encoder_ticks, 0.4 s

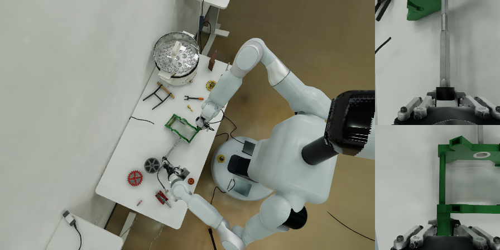R joints 42 71 -119 98 91 -21 -3, 424 -75 43, 9 23 -97, 96 -28 2, 20. L joints 51 -53 -8 -90 42 -8 44, 560 198 48, 57 -41 -71, -70 20 -68, 28. Camera 390 213 1336, 9 -21 -97, -93 -37 0
2525,2851,689,3166,3083,1813,2018,20,2630,1450,1956,1029,2526,1956,2545,28

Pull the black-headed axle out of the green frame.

2525,2851,689,3166,3083,1813,2018,0,2630,1457,1949,1037,2519,1946,2541,0
